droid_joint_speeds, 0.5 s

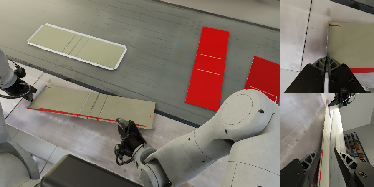R joints 5 -88 -63 -122 46 20 -64, 288 135 84, 48 79 -39, 48 13 87, 41. L joints -35 -57 134 -90 -147 14 -34, 253 560 58, 3 1 -100, 26 -97 0, 2. Camera 91 -41 771, 45 19 -87, 38 -93 0

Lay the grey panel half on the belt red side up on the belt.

[0.01, 0.00, 0.00, 0.01, 0.00, -0.01, 0.01, 0.49, 0.05, -0.03, -0.02, 0.13, 0.05, 0.18, -0.10, 1.00]
